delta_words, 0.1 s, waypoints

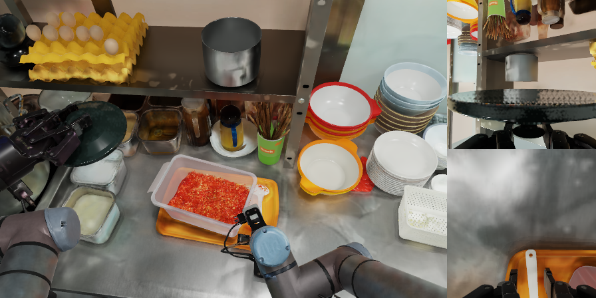R 69 902 344, 1 92 39, -99 -5 16, 35. L -291 421 408, 64 6 76, -77 0 64, 38. Camera 957, -4 80 60, 100 5 0

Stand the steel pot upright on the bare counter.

R up 80 near 10 cw 1 open 1 L near 1 tipaway 0 close 38
